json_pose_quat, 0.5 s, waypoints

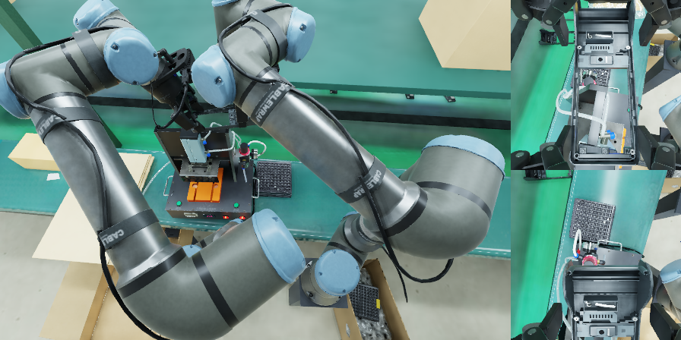R 359 68 461, 0 1 -100, -99 -17 0, 88. L 340 178 460, 7 -42 -90, -99 -17 0, 70. Camera -126 1 953, 53 4 -85, 4 -100 -2
{"right": {"position": [0.359, 0.068, 0.461], "rotation": [0.003, -0.765, 0.644, 0.001], "gripper": 0.088}, "left": {"position": [0.340, 0.178, 0.460], "rotation": [0.140, 0.747, -0.628, 0.167], "gripper": 0.070}}

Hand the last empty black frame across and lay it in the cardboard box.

{"right": {"position": [0.371, -0.062, 0.436], "rotation": [0.001, -0.811, 0.585, 0.000], "gripper": 0.087}, "left": {"position": [0.292, 0.334, 0.468], "rotation": [0.122, 0.809, -0.545, 0.182], "gripper": 0.040}}
